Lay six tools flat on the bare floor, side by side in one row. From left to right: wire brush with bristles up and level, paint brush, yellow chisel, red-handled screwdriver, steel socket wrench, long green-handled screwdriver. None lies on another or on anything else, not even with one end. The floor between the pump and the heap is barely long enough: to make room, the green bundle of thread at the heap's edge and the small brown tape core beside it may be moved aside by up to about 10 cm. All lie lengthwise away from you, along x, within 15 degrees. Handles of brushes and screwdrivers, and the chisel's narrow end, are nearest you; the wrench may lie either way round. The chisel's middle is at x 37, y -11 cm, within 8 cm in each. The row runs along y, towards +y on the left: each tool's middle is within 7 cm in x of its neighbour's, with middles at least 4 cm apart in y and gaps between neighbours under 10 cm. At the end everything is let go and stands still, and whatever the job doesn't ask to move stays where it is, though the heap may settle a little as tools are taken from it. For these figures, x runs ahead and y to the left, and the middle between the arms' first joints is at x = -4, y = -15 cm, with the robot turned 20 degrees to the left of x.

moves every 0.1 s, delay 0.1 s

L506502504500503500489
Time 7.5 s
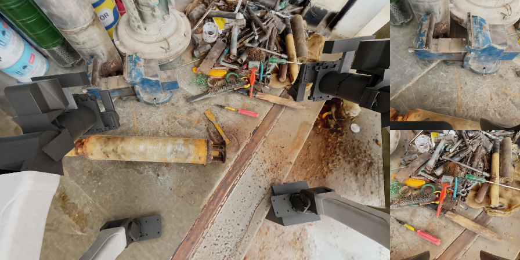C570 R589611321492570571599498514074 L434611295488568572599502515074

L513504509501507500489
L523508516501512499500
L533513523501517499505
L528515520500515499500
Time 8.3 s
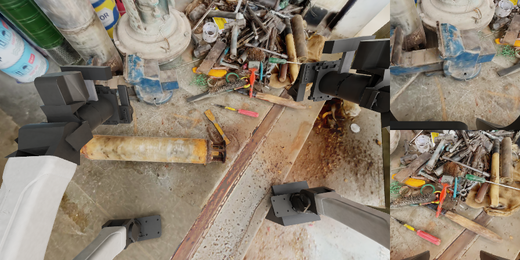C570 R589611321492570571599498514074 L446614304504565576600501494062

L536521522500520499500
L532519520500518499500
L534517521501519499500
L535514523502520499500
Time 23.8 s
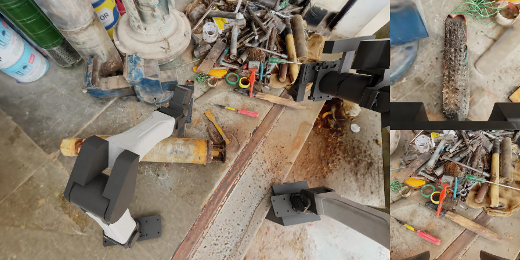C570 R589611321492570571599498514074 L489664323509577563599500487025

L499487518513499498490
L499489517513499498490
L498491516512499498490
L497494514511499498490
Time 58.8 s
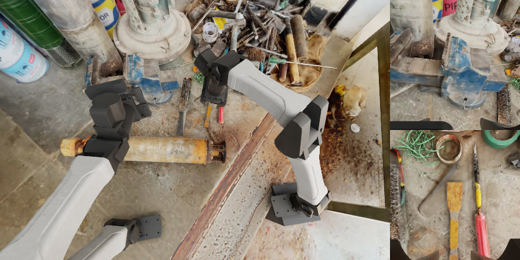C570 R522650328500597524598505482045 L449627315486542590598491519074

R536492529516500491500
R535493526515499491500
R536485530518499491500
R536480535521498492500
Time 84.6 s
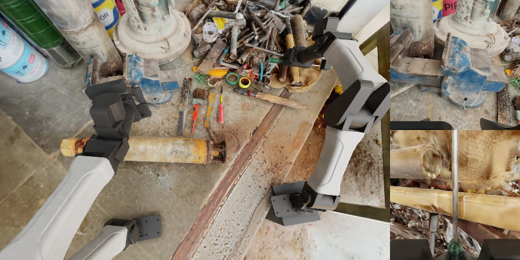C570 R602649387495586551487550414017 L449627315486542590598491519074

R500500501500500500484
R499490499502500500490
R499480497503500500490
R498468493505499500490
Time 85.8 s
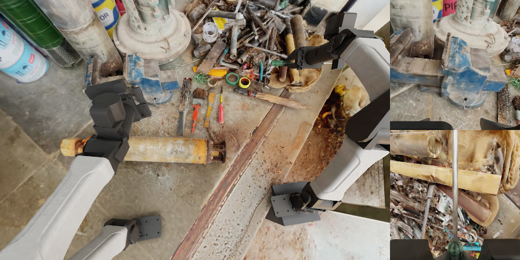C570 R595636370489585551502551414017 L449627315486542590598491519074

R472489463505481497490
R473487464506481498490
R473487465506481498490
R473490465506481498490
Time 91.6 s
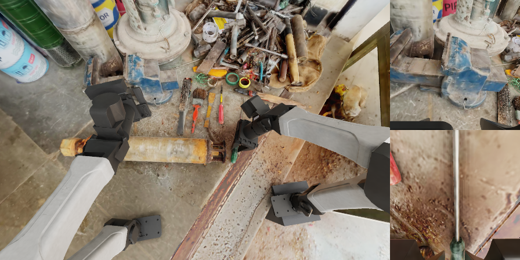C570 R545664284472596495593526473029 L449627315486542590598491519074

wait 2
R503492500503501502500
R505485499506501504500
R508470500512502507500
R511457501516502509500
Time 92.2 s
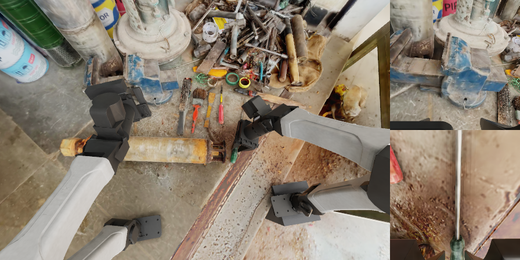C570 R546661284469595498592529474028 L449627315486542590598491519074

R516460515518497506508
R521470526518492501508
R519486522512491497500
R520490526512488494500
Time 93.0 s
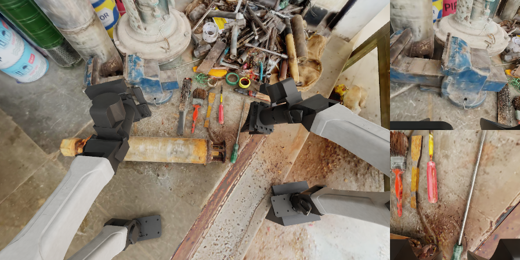C570 R553648299465591522593537494036 L449627315486542590598491519074

R519495528511486491500
R520494531512485490500
R521494534512484490500
R519494531511486491500
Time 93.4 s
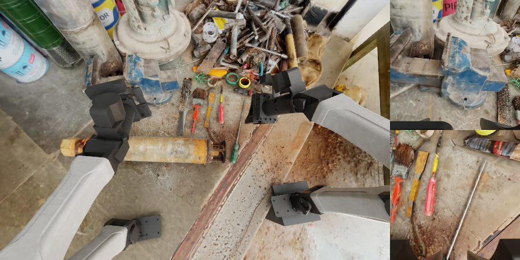C570 R558646309468591528595530510036 L449627315486542590598491519074

R520494534512485491500
R521493535513483490500
R517493532512485491500
R518492536513485491500
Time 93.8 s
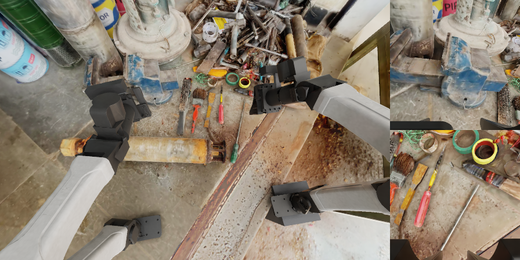C570 R564645319471589534594521525036 L449627315486542590598491519074

R519491538514484491500
R517492535512486492500
R518492538513485492500
R518491539514484491500
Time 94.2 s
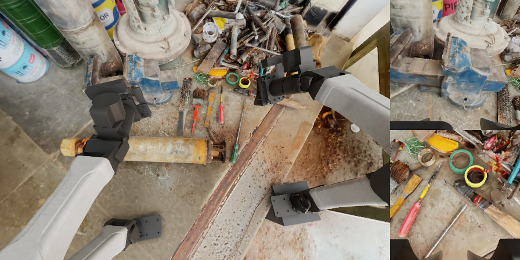C570 R569642330473587541592511538036 L449627315486542590598491519074

R515492534513485493500
R516491537514484493500
R516490539514483492500
R513490536512485493500
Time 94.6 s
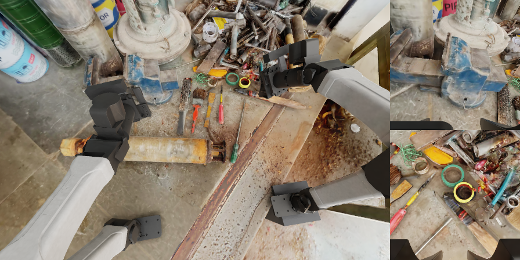C570 R574641340473584547587499550036 L449627315486542590598491519074

R514489538513484493500
R515489539514483492500
R513491534512485493500
R515491537513484492500
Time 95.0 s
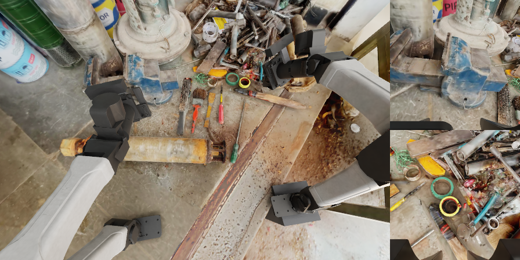C570 R579638351472580553579487560036 L449627315486542590598491519074

R515491538514483492500
R513491534513484493500
R514491537513484493500
R515490539514483492500
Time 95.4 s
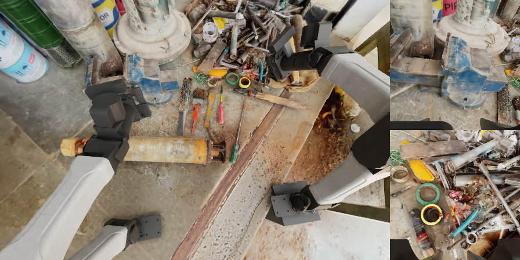C570 R584636362471575559570475567036 L449627315486542590598491519074

R512490535513484493500
R514491536513484492500
R514490537513483492500
R511491534512485493500
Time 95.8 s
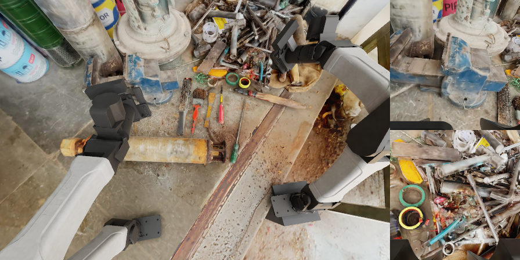C570 R588634373467570564559462572036 L449627315486542590598491519074

R513493534512484492500
R514493534513483491500
R511494531511484493500
R513496531511484492500
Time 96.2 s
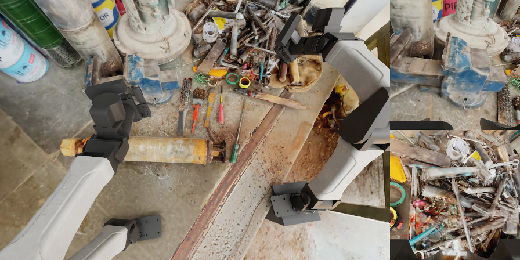C570 R593630385464564568546449573036 L449627315486542590598491519074

R514496532511483492500
R510498526509485493500
R510504522507487494500
R508510517504489495500
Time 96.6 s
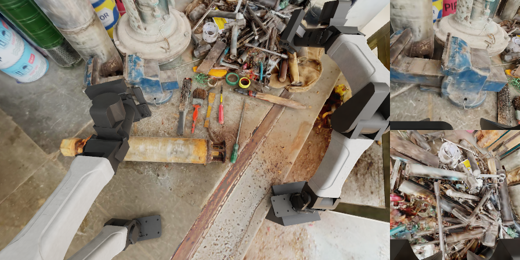C570 R598627396459557571534437570036 L449627315486542590598491519074

R506511515502491496500
R505515511500493497500
R505518507499495498500
R505518505498496499500
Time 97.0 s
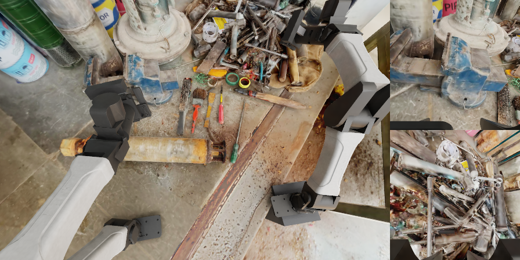C570 R599628402457555572526432568036 L449627315486542590598491519074

R504516504498497500500
R504514503498497500500
R504513502
R504513503
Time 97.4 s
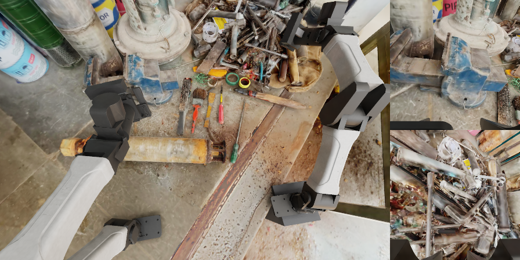C570 R600631405456555571525432569036 L449627315486542590598491519074

R505514503
R504515502
R504514499
R503511498
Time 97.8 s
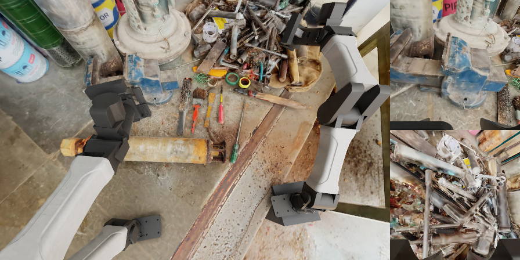C570 R601633406456555571525432569036 L449627315486542590598491519074

R502509497
R502508498
R502508498
R502508498
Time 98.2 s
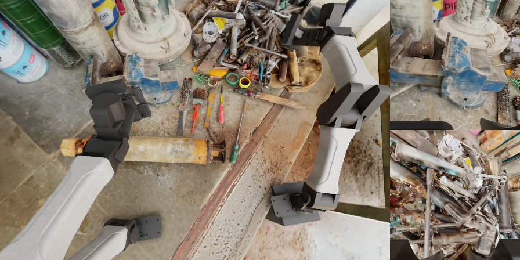C570 R601633406455555570524432569036 L449627315486542590598491519074

R502507498
R500504499
R499502499
hold
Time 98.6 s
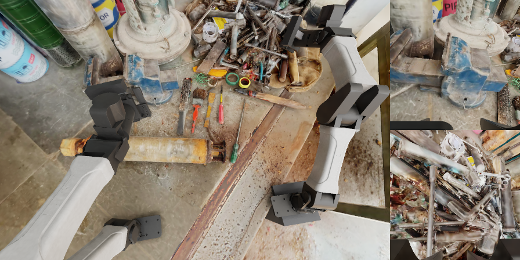C570 R602635406455556569524433570036 L449627315486542590598491519074

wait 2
R499508499499500500500
R499517497498500501500
R499524496497500501500
R499523496496500501500
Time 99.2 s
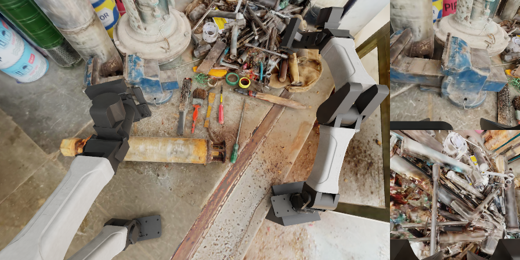C570 R602640405454558567524435572036 L449627315486542590598491519074

R500511500
R500506503501500500500
R500506503
R500510502
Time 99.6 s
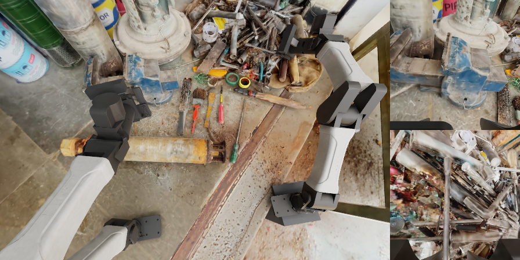C570 R602644404454560565524438574036 L449627315486542590598491519074

R500513502500500501500
R500515502
R501514501499500501500
R501514501
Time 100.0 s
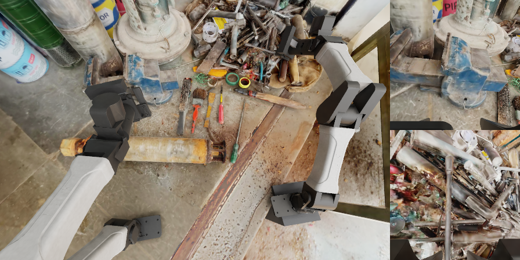C570 R601647404453560565524438575036 L449627315486542590598491519074

R501514501498500500500
R502513502
R502511502
R501505502
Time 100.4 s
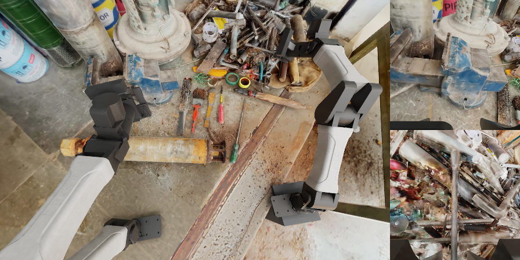C570 R601651404453561563524440576036 L449627315486542590598491519074

R501499502
R502495502
R502495502
R501495502
R502496502
R501496502
R502496502
R501496502
R501496502
R501496502
R501496502
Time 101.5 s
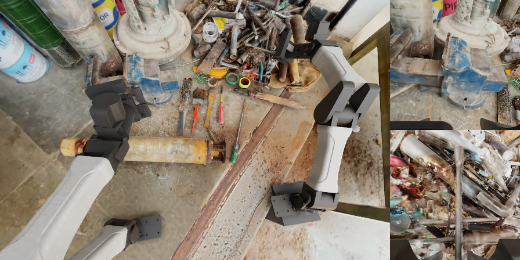C570 R601652404453562563524440576036 L449627315486542590598491519074

R501496501
R501497501
R500497501
R500497501
R500497501
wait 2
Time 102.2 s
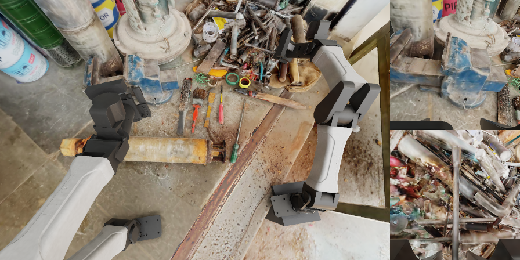C570 R602651404453561564524439576036 L449627315486542590598491519074

hold
R500502499
R500502499
R500502499
hold
R500502499499500500464
R500502499499500500464
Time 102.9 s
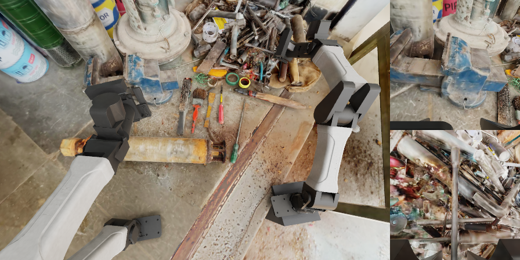C570 R602651404453561564524439576029 L449627315486542590598491519074

R500502499499500500478
R500501499500500500494
R500501499500500500494
R500501499500500500494
R499492494
R498484489
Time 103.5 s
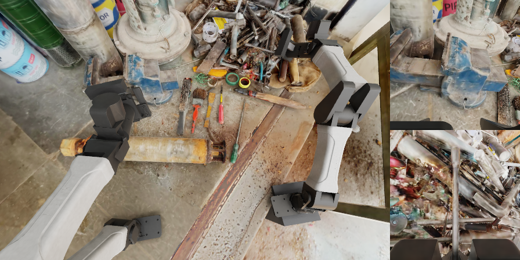C570 R602651404453561564524439576007 L449627315486542590598491519074

R496471481
R495459475501500500494
R493449471
R492444471503499500493
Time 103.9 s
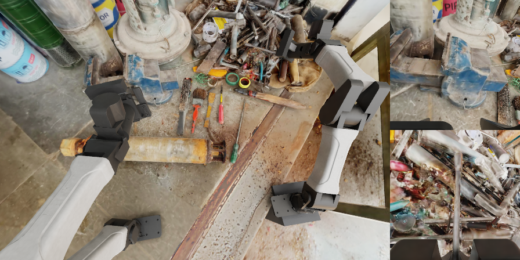C570 R601647400453561564525440576008 L449627315486542590598491519074

R487447469502503502493
R482455465500506504494
R477464464498513507494
R471467468499517509494
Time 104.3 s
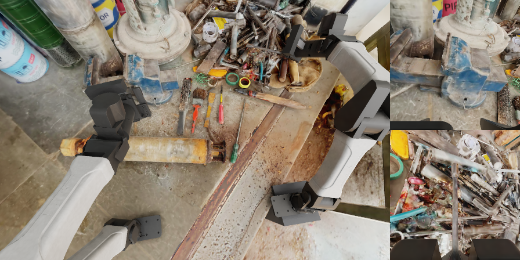C570 R600638389455563563528443577007 L449627315486542590598491519074

R475469482502514507494
R475470485503516508494
R478472484503520509494
R486475486503517508494
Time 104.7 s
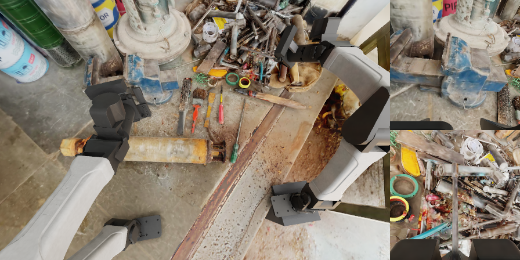C570 R590637378461566564543452576007 L449627315486542590598491519074

R485475484502519509494
R479475483503521510494
R483476486504517508494
R478478482503518509494
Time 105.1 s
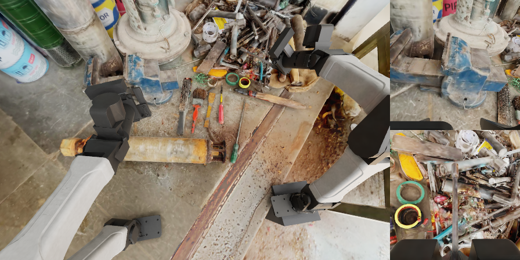C570 R587638371468569565557459571007 L449627315486542590598491519074

R477480482503520510494
R484481486503517509494
R482483483502519510494
R479484481502521511494
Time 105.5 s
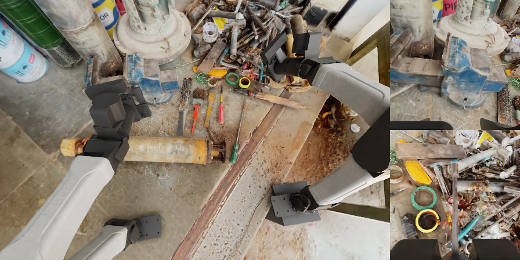C570 R580639363474571566569466564007 L449627315486542590598491519074

R484483484503518509494
R479485481502518510494
R477485480501521511494
R484485483502518510494
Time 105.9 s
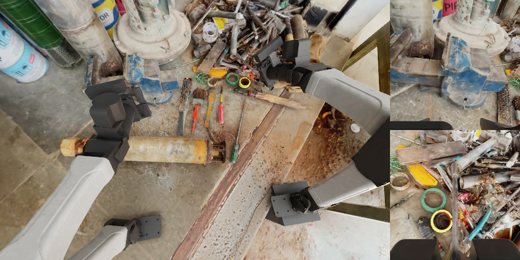C570 R574641356480573566580473553007 L449627315486542590598491519074

R481487479501519511494
R480491475500521511494
R484490480500518509494
R482493476499519510494
